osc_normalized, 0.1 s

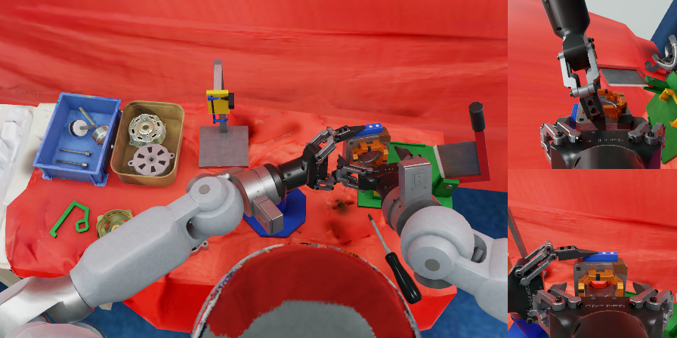R 487 -121 224, 79 23 -57, 28 -96 1, 102. L 494 -113 223, 54 -84 -9, -29 -9 -95, 91. Camera -33 21 1107, 46 5 -89, 12 -99 0

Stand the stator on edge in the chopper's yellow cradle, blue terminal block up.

[0.011, 0.002, -0.009, 0.000, 0.000, 0.000, -0.99, 0.000, 0.000, 0.000, 0.000, 0.000, 0.000, 0.02]
